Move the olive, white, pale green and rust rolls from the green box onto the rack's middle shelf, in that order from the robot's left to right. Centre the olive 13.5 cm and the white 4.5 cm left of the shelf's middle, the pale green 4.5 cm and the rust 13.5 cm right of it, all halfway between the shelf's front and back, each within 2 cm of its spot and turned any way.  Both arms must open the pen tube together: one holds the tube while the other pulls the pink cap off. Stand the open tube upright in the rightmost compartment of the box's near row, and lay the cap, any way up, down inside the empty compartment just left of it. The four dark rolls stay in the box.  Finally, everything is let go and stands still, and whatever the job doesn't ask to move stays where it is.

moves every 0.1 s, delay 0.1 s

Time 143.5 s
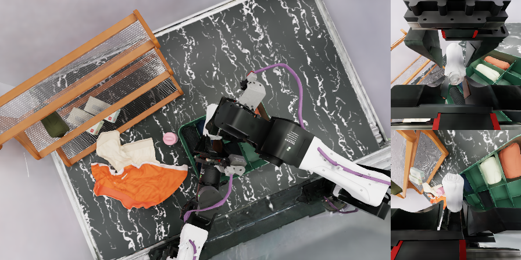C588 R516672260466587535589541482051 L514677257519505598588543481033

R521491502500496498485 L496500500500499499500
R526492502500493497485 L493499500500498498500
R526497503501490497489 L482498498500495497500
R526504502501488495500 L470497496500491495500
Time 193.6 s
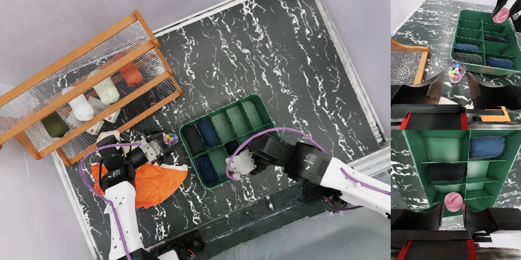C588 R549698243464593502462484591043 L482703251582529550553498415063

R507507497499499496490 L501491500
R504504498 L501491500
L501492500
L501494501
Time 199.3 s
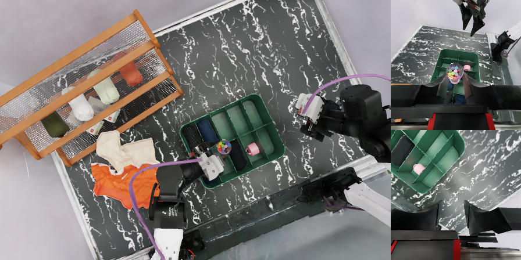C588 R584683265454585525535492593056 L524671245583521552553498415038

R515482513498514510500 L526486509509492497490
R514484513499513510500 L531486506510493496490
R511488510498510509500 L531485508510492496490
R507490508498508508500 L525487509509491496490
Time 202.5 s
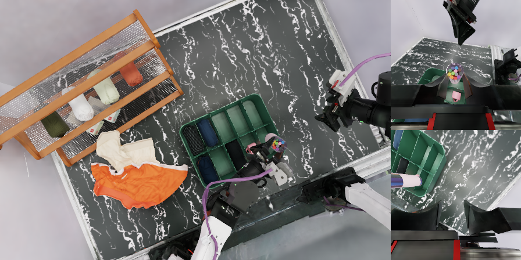C588 R593677273450580534557501582056 L562674246576511564563506423038

L499503499
L499503499
L499503499
L499503499
L499503499
L499503499
L504510502497501502490
L509516504496502503490
L510529507493501504490
L509537507491501505490
L507539506491501505490
L506535505492501505490
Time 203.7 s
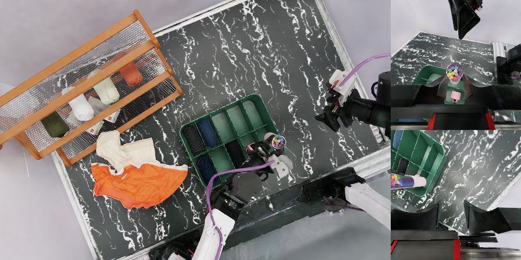C588 R593677273450580534557501582056 L564683248576518562563503422038

L505522504495501503490
L504516503497501502490
L504513503498501502490
L504513504498500502490
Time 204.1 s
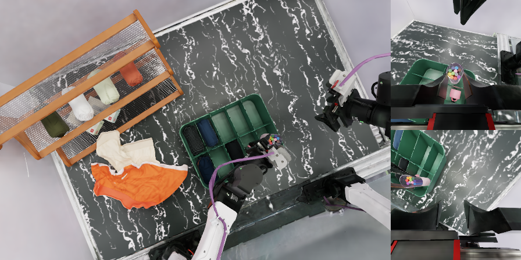C588 R593677273450580534557501582056 L564692249575525561563501422038

L504510504
L504508503498500501490
L504506503
L504506503499501501490
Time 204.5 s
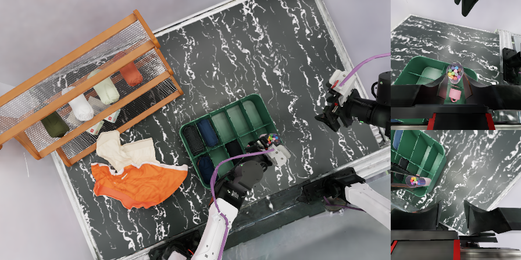C588 R593677273450580534557501582056 L565696250575528560563500422038

L504508502
L504508503498501501490
L503506503
L503502502
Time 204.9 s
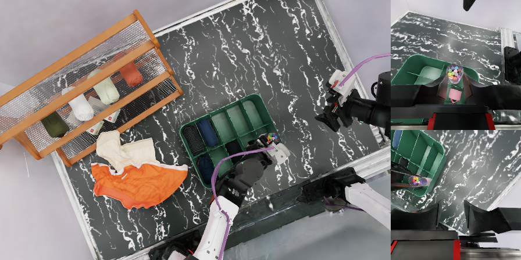C588 R593677273450580533557501582056 L565698250574530560563499422038

L502501501
L502500501
L502500501
L502500501
L502500501
hold
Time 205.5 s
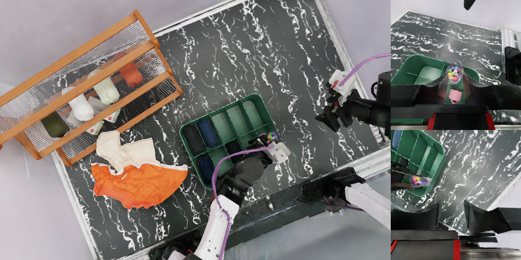C588 R593677273450580534557501582056 L565699251574530560563499422038

hold
hold
hold
hold
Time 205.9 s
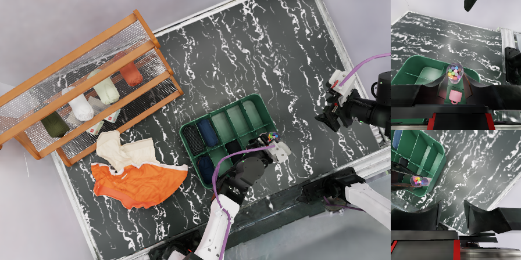C588 R593677273450580534557501582056 L566699251574530560563499422038

hold
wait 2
L500500500500500500526
L500500500500500500526
L500500500500500500525
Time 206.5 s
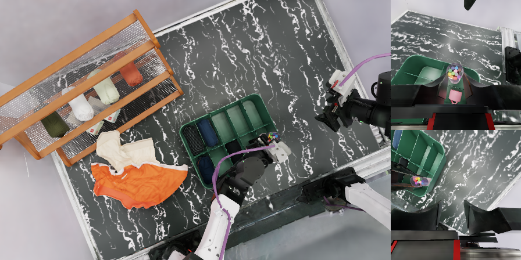C588 R593677273450580534557501582056 L566699251574530560563499422060

hold
L497495497
L495488495
L489473490
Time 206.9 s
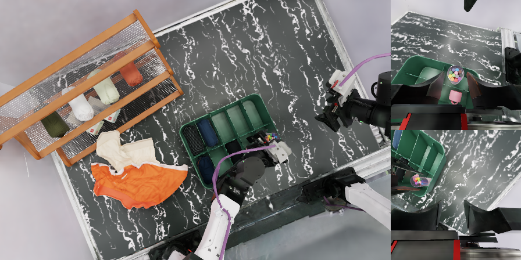C588 R593677273450580534557501582056 L566699251574530560563499422063

L484457486
L481443484
L480440483
L482456488
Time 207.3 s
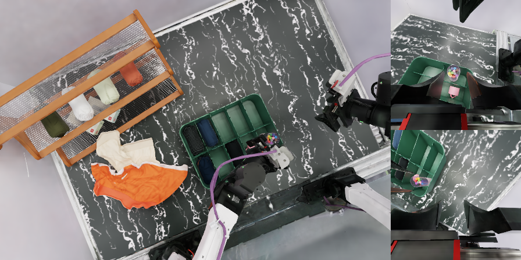C588 R593677273450580533557501582056 L563685247575528559562499422063

L483475491
L487493493497500503500
L489501494497500503500
L491500496
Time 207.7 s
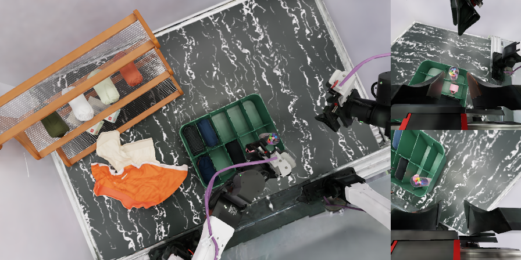C588 R593677273450580533557501582056 L561680245575530559562498422063

L492496498
L493494499
L493493499
L494493499
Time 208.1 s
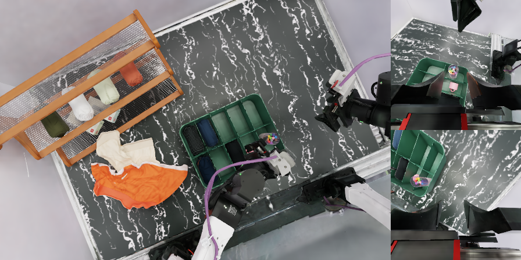C588 R593677273450580533557501582056 L560680245575531559562498422063

L496495499
L498498499
L499503499
L499505500
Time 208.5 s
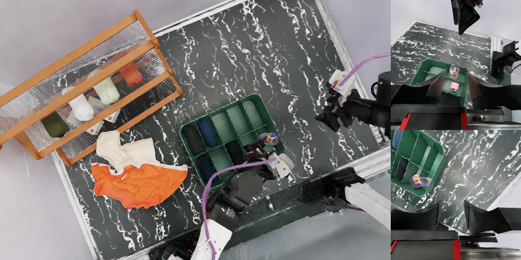C588 R593677273450580533557501582056 L559677245575529559562499422063

L500504500
L500504500
L500504500
L500504500
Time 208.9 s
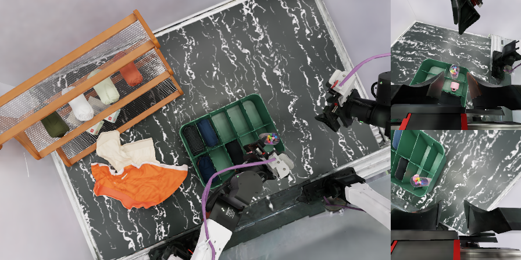C588 R593677273450580533557501582056 L559678245575529559562500422063

L500504499
L500504500
L500504500
L500504500
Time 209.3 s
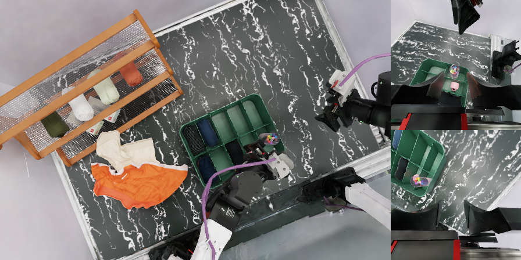C588 R593677273450580533557501582056 L559678245575529559562500422063

L500504500
L500504499
L500503500
L500503500
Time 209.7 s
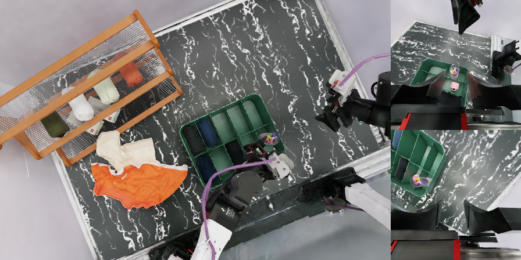C588 R593677273450580533557501582056 L559678245575529559562500422063

L500503500
L500503500
L500503500
L500503500
L500502500
done
